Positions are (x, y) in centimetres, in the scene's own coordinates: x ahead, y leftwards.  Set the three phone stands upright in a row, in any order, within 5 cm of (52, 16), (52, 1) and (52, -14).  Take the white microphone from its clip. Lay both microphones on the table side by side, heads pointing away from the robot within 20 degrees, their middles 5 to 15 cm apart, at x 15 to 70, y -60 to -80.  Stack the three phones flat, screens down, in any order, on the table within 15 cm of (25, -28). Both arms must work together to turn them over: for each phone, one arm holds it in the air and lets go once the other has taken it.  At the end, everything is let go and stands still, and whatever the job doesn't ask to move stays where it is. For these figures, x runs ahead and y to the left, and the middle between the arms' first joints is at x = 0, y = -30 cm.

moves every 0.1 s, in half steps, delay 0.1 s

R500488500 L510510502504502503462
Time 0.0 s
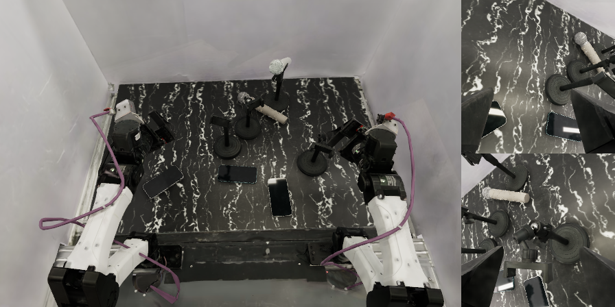C559 R579683370505543590582550472091 L438678378504539592588456515091

R500474500 L521520503505506506462
R501454502502498499500 L541540506510510511472
R500430504507496496500 L556546510519514515500
R499414507511494495500 L559540515524516517500
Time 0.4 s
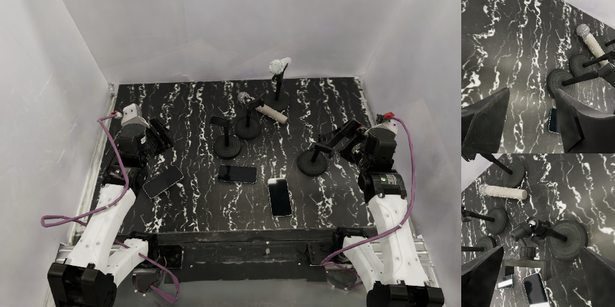C559 R579682370505545589582549470091 L444687377508540591591459511053

R500424509515490490475 L557534521529514519500
R500444509515484486475 L555524526534512519500
R501456511518480482483 L559526529536514518500
R499458512519482484500 L542510526531508514500
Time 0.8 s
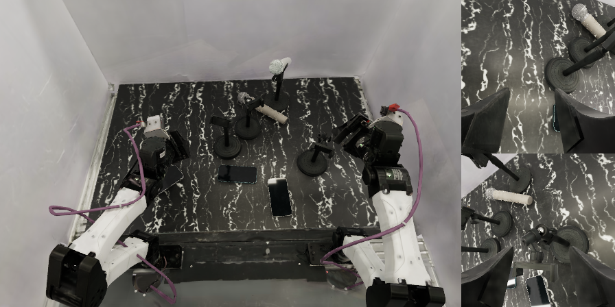C559 R580677370503543590585547475066 L454698378514535592595467498053

R497456517522480482500 L542506526533508513500
R495456521526476480500 L547502528535510512500
R497460521529474477500 L561518523536514514500
R496468520526478480500 L547512519528510511500
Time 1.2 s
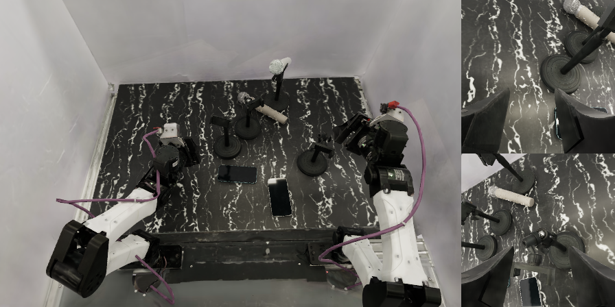C559 R580674372498537593590542485066 L462707380519529594596476488053

R495472518526476480500 L547506519532510511500
R494470519528476480500 L551498522538510508500
R496466520529474477500 L562514521537514511500
R493468517526478480500 L547510514529512508500
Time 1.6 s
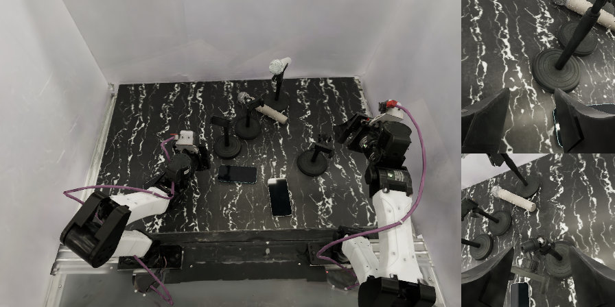C559 R581674374492531595593536496066 L470716381525525594597485479053

R494466519527474478500 L546498517532512506500
R494468519529472477500 L553488521538512504500
R496472520528472475500 L564506517537514506500
R492470524532466471500 L558510514531514509500
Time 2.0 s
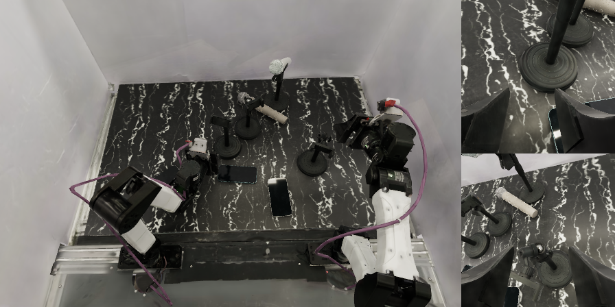C559 R581672376485523596596528508066 L477725382531521593595494470053

R489468528537462466500 L549484518533510504500
R480468537539458463500 L537452524533506495500
R473466545543456461500 L527444522529502490500
R463462552545456460500 L517450516521500492500
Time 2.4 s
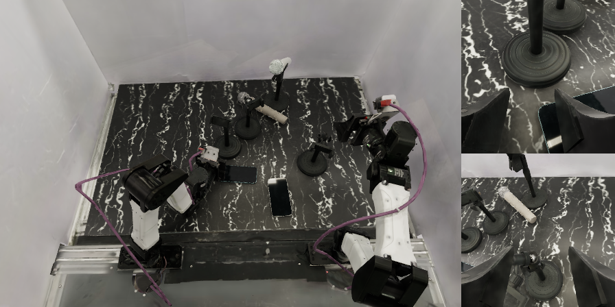C559 R581672381472516595595514526066 L482728383535515593594501465053

R459462556547456459500 L512460512514500493500
R455464558547456459500 L512468510511500495500
R448462557547456459500 L511470508511500495500
R449454559549456460500 L511474508509500496500
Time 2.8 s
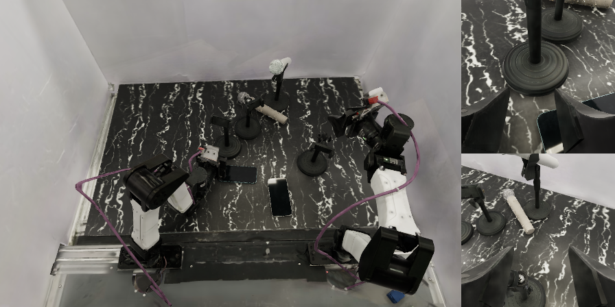C559 R577674391456509589589496545066 L482726384535512593594501465053

R451444558551456459500 L507482505507500496500
R452432562556456459500 L504490503
R451432562556456459500
R449442568554456460500
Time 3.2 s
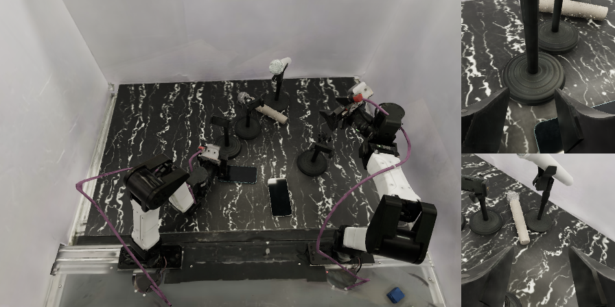C559 R571673401441505580577475559066 L483723385535508593594500465053

R448456575551456459500
R448464579548456463500
R449470581547458463500
R459470556539468471500
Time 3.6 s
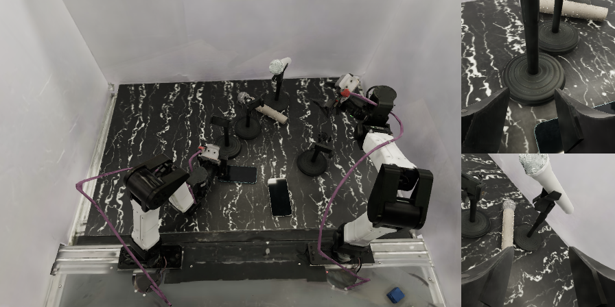C559 R566672414426503568559453566066 L483723385535507593594500465053

R459474556538468472500
R458478559537466471500
R461478553530470476500
R459494556526470476500
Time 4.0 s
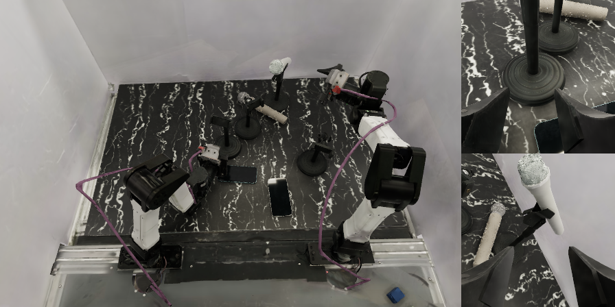C559 R562670425418503558542435563066 L483723385535507593594500465053

R460504549522470476500
R461496548520472477500
R463500543517474480500
R466506530512476483500
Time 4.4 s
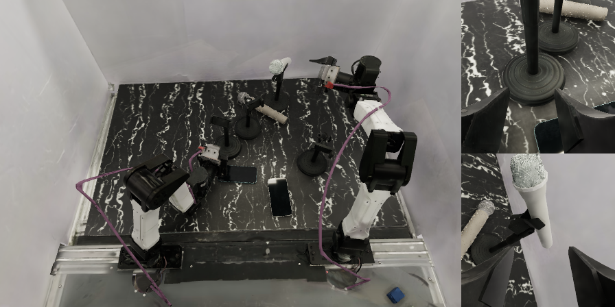C559 R558671434413507549528425560066 L483723385535507593594500465053

R469504527511478486500
R472504520507480487500
R473504513506482490500
R475500508504484491500
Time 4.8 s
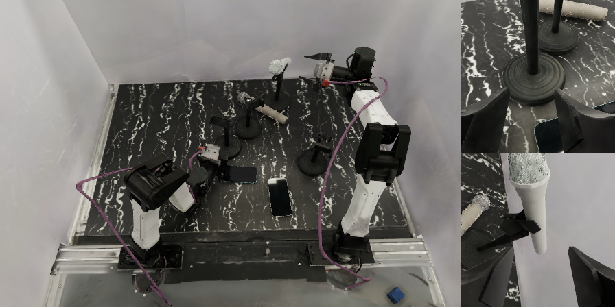C559 R556672439411510543518420557066 L483723385535507593594500465053

R474498506504484494500
R474498506504484494500
R474498506504484494500
R474498502503486496500
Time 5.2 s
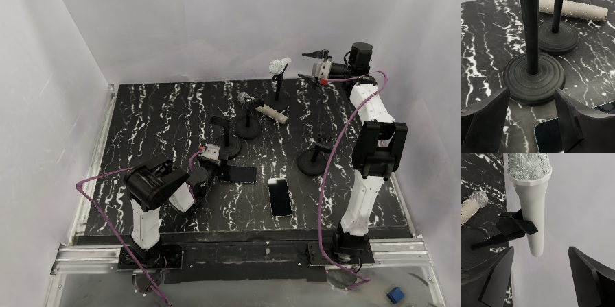C559 R555672442409513540513418555066 L483723384535507593594500465053

R478498495499488498500
R479496490498490501500
R480492492498490501500
R480488492501492502500
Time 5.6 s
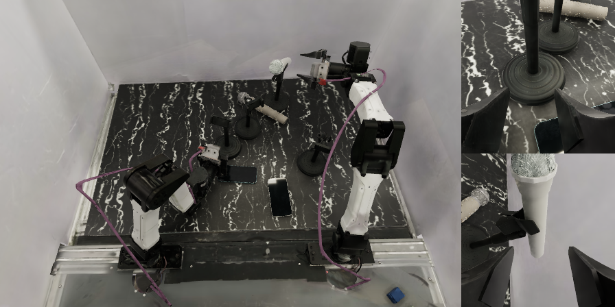C559 R555674443409514539511417555066 L483723384535508593594500465053

R480488492501492502500
R482490491499492503500
R487492493
R496494497
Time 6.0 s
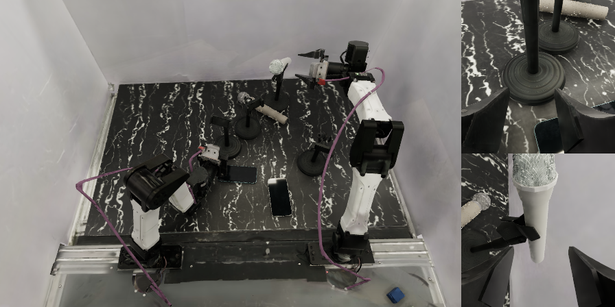C559 R552672442408514536509417555066 L483723384535508593594500465053

hold
R503504501
R504504503
R504502503
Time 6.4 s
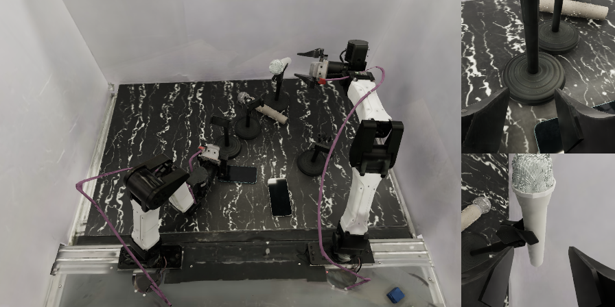C559 R552672442407513535509418556066 L483723384535508593594500465053

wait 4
L501500506
L504500512
L510502529
L517502547
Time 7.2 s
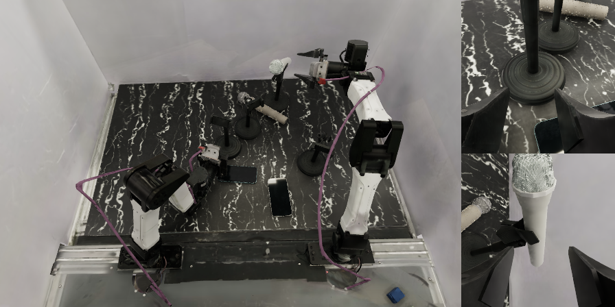C559 R552672442407513535509418556066 L484723385535508593594500465053

L520502564
L521504570
L519506569
L520510564
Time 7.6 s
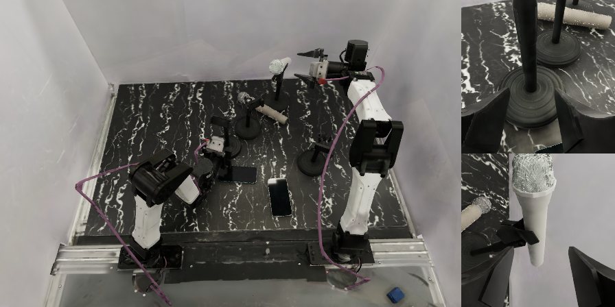C559 R552672442407513535509418556066 L488723395534506594594500466053

L517512547
L511510535
L504508521
L500504513
